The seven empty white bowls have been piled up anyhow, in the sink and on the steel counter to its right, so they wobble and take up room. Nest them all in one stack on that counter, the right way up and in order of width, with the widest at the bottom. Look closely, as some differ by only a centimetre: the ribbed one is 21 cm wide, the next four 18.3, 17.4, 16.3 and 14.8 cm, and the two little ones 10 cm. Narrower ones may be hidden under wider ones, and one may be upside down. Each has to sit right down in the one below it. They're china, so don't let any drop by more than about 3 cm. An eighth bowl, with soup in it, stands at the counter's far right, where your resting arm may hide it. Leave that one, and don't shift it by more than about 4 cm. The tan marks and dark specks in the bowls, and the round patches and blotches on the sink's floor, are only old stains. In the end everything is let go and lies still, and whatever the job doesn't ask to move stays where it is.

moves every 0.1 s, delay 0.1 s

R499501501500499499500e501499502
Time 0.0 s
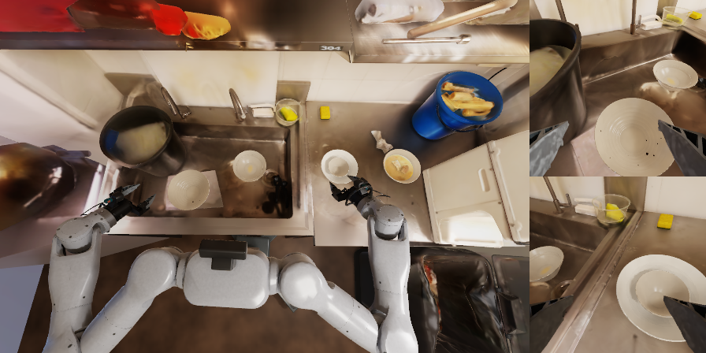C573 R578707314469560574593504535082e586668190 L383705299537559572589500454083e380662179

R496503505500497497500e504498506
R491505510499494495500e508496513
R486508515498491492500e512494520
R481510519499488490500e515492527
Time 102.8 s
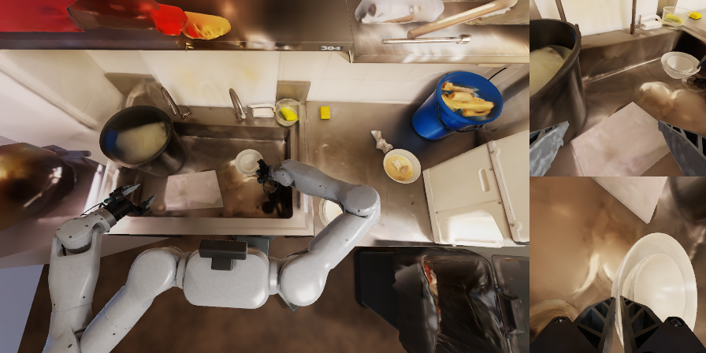C573 R489752336443578527452442566002e577660278 L383705299537559572589500454083e380662179

R499482503
R499481502
R499480503
R499481503
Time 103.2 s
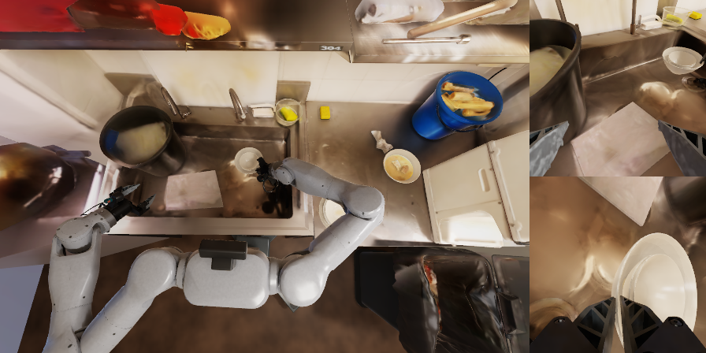C573 R489746336443578526452442566002e578657276 L383705299537559572589500454083e380662179

R499481503
R498481502
R498486502
R499486502
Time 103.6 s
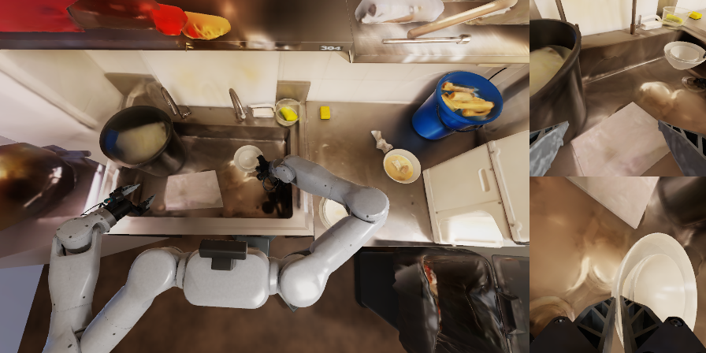C573 R489741336443577527452442566002e579655275 L383705299537559572589500454083e380662179

R499484502
R498482503
R499488502
R499494502
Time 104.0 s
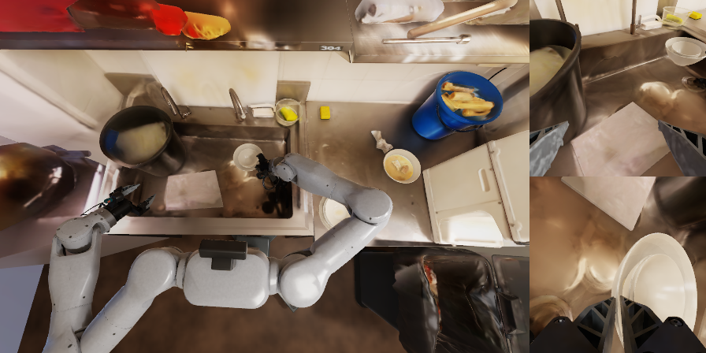C573 R489736336443577527452442566002e580653274 L383705299537559572589500454083e380662179

R499496502
R499496501
R499496501
R499497502
R499498501
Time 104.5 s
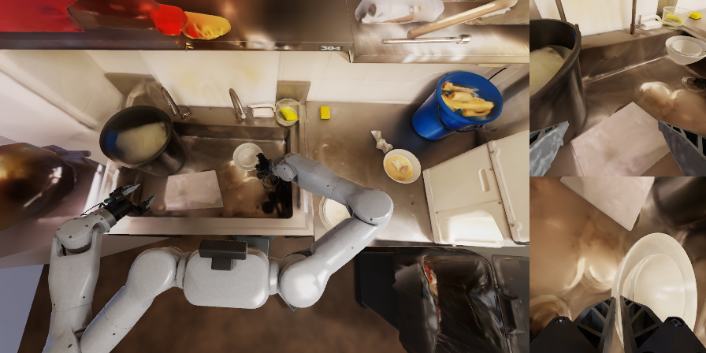C573 R489735336442577527453442566002e580653273 L383705299537559572589500454083e380662179

R499498501
hold
hold
hold
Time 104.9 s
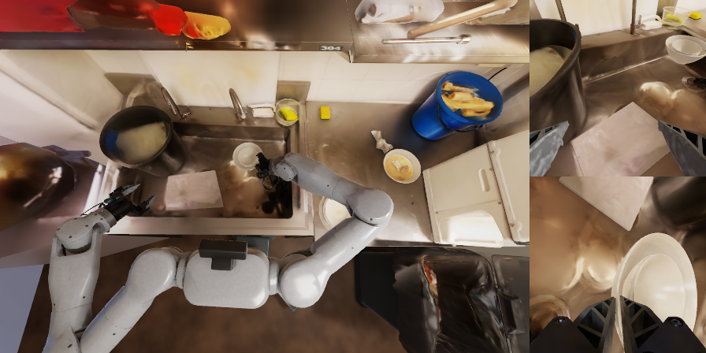C573 R489735337442577527453441566002e580653273 L383705299537559572589500454083e380662179

hold
R502499500e501500499
R506497500499502501499e504501495
R514493500498504501499e510503488
R522490500498505502499e515504480
R529487499499506504499e519506473
R536485497498508504499e522507466
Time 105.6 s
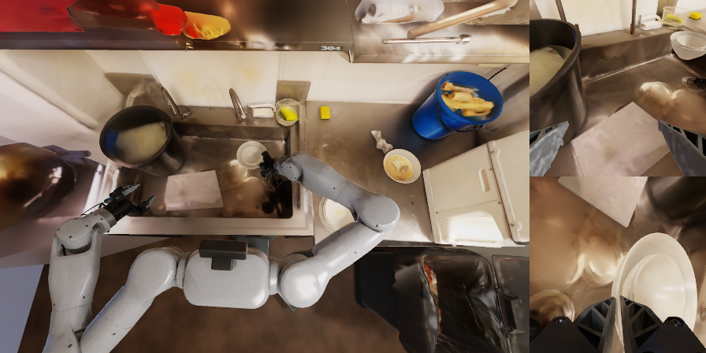C573 R495731337442576529457441569002e584654267 L383705299537559572589500454083e380662179

R542482495498509505499e522509459
R547480493499510505499e522510452
R553480490499511505499e520510447
R557479486499512505499e516511441
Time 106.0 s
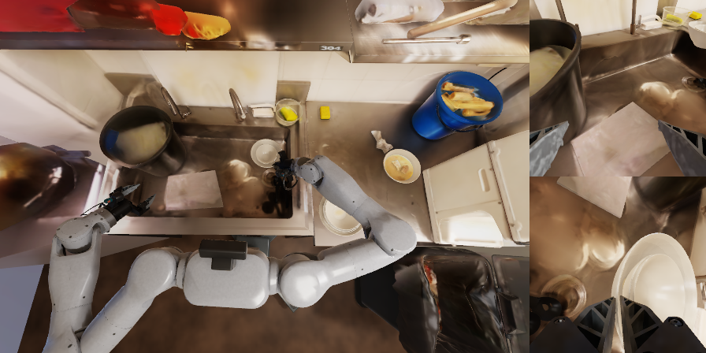C573 R512723335441573534470441575002e593657251 L383705299537559572589500454083e380662179

R560479481500513504499e511511437
R561480476500513503499e506511433
R563483469500513502499e499510431
R562483465501514501499e492510430
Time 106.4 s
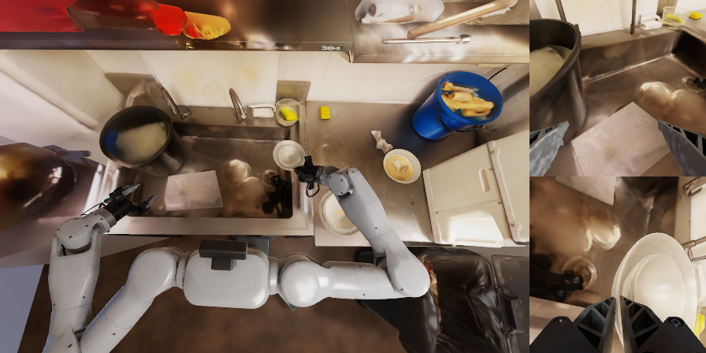C573 R536715326444571543485440579002e597661226 L383705299537559572589500454083e380662179

R560483461501514500499e485510430
R557485456500514499499e479509434
R553488452500514498499e473508436
R547491449499514497499e468506441
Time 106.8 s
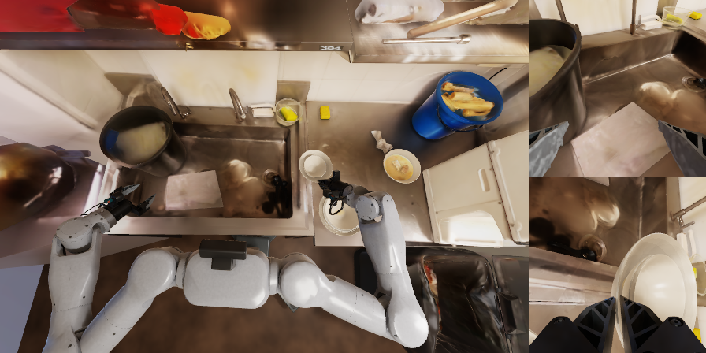C573 R559708310453571553499440580002e591665199 L383705299537559572589500454083e380662179

R542493447498513497499e464504446
R536494448498512496499e462503453
R531496450497512496499e461503459
R524498453497511496499e462502465
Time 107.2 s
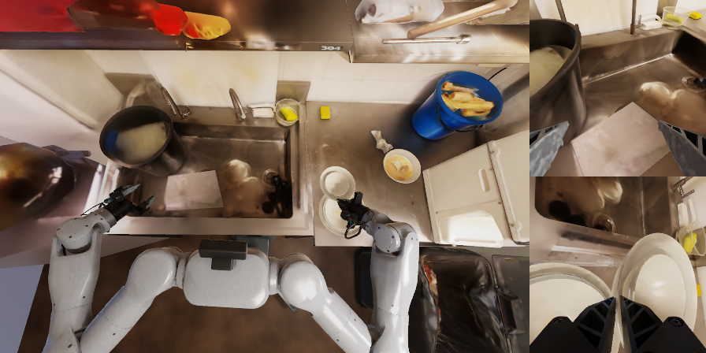C573 R575705290467574558509441580002e578667179 L383705299537559572589500454083e380662179

R519499457497510496499e464501471
R514499462497509497499e468500477
R511499469497507498499e474500483
R507500477497505498499e481499489
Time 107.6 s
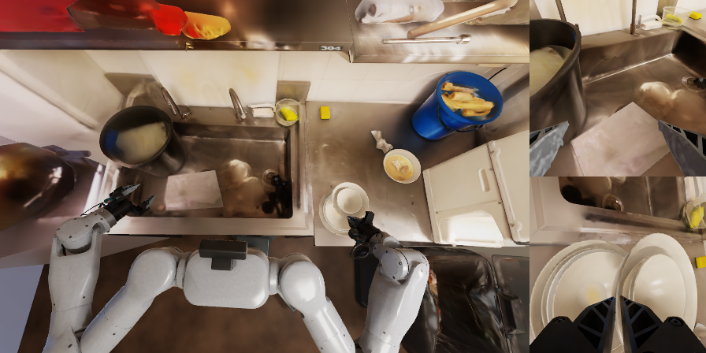C573 R583704274478578559516444581002e565668168 L383705299537559572589500454083e380662179

R503501487498503499499e489499493
R500501494e495499497
R500501497
hold
